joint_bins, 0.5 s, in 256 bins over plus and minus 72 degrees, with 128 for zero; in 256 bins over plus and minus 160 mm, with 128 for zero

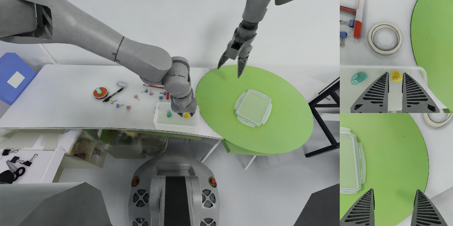R joints 54 -28 -138 -50 12 37 57, 635 -291 110, 9 -6 -99, 60 80 0, 106. L joints -44 25 123 -119 -157 -10 52, 411 -57 28, 22 -19 -96, -9 -98 18, 37. Base. Head 0 57. Camera 45 25 607, 54 0 -84, 0 -100 0

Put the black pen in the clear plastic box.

128 128 128 128 128 128 128 229 123 131 124 123 123 129 131 82 128 128 128 128 128
